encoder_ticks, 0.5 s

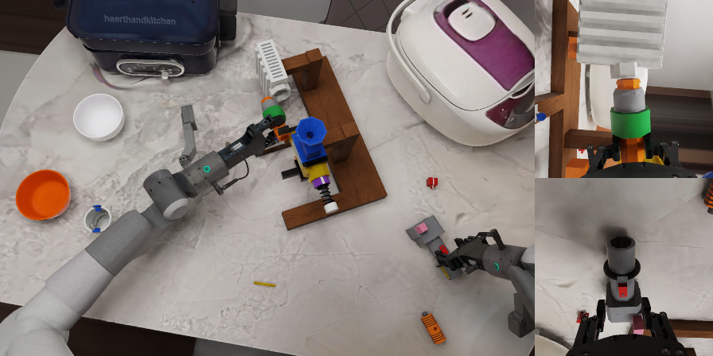R joints 47 86 -60 -115 -115 -60 -17, 365 -316 81, 24 19 -95, -63 77 -1, 43. L joints -24 40 44 -91 -141 14 0, 544 70 148, 71 -70 -5, 13 5 99, 26. Camera 178 29 949, 30 5 -95, 16 -99 0
2582,3023,1363,740,745,1360,1851,43,1775,2497,2544,1007,441,2210,2048,26

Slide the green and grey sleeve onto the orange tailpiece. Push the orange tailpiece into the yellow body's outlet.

2582,3023,1363,740,745,1360,1851,44,1798,2420,2482,1026,497,2227,2097,0
